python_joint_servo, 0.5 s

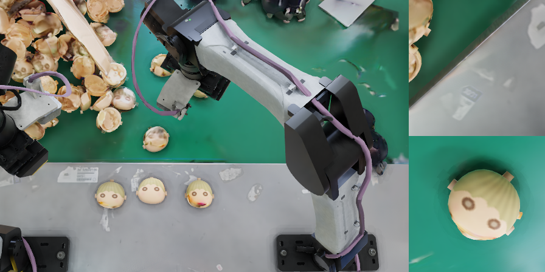R joints 41 121 100 -65 11 -108, 341 -46 75, 18 -10 -98, 52 86 1, 74. L joints -9 71 58 -77 0 32, 181 269 129, 0 0 -100, -67 -74 0, 68. Camera -7 -8 849, 28 -6 -96, -1 -100 6
right.servo_j([0.716, 2.116, 1.749, -1.132, 0.194, -1.887])
right.gripper.move(0.074)
left.servo_j([-0.165, 1.236, 1.004, -1.345, 0.001, 0.563])
left.gripper.move(0.068)

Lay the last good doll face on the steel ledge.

right.servo_j([0.700, 2.208, 1.621, -0.915, 0.204, -1.923])
right.gripper.move(0.075)
left.gripper.move(0.070)
